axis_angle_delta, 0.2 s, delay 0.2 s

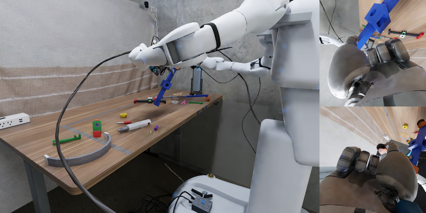R 523 -104 273, 61 46 -64, -59 -28 -76, 28, tips -48 -144 233, -47 -179 233, -20 -142 134, 1 -143 131, 21 -149 123. L 450 18 249, -45 -52 -73, 77 -64 -2, 17, tips -62 152 217, -63 179 218, -32 149 122, -11 151 120, 9 157 112. Camera -16 916 329, 50 -82 -27, -85 -52 0

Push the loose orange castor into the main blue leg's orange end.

right position: -3.4 2.4 1.6; rotation: -0.08 -0.62 0.78 23.3; gripper: 0.0
left position: -0.8 -4.0 -0.7; rotation: -0.80 0.50 -0.33 10.5; gripper: 0.0
